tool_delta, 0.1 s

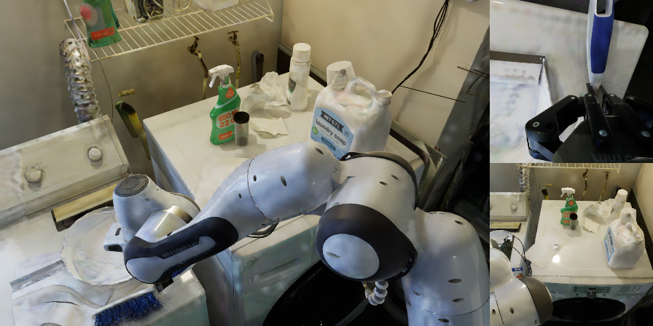R -214 895 507, 2 100 -5, 66 -5 -75, 11. Camera 925, 0 69 73, 100 0 0

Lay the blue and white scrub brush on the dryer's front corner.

R497495507505502501489
